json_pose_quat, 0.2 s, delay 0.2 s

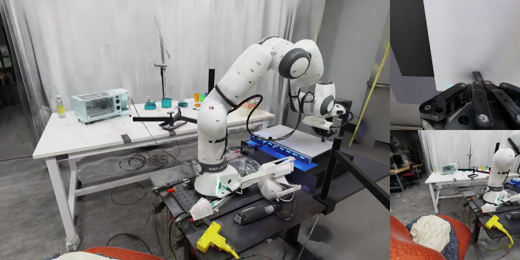R -45 -712 102, 3 -32 -95, 99 10 0, 0. Camera -695 453 592, 82 -44 -36, -48 -88 0
{"arm": {"position": [-0.045, -0.712, 0.102], "rotation": [0.121, 0.662, 0.732, -0.108], "gripper": 0.000}}

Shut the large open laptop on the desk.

{"arm": {"position": [-0.032, -0.721, 0.095], "rotation": [0.129, 0.662, 0.730, -0.114]}}
